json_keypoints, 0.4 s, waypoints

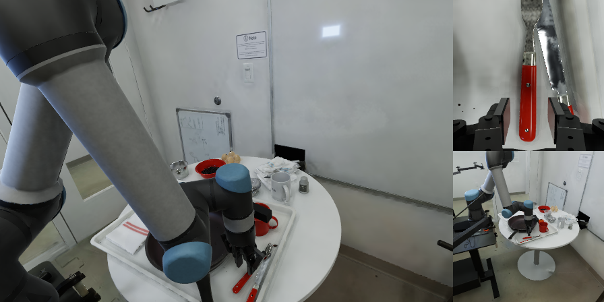R 400 -261 66, 0 0 -100, -12 -99 0, 32. Camera 67 -510 611, 71 56 -43, 56 -82 -12
{"arm": {"points": [399.7, -260.5, 185.7, 402.6, -235.0, 65.7, 396.6, -286.3, 65.7]}}

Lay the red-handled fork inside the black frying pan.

{"arm": {"points": [384.6, -257.4, 176.3, 388.1, -231.9, 56.3, 380.8, -282.9, 56.3]}}
